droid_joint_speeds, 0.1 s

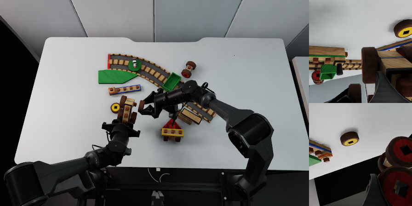R joints 34 117 -74 70 49 92, 294 88 149, -8 80 -59, -94 14 32, 51. L joints -60 74 -24 67 35 82, 236 165 142, 72 -7 -69, 19 98 10, 31. Camera -5 37 954, 37 1 -93, 2 -100 0

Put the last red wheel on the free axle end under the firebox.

[0.00, 0.01, -0.01, 0.00, 0.01, 0.01, 0.64, 0.00, 0.00, 0.00, 0.00, 0.00, 0.00, 0.85]
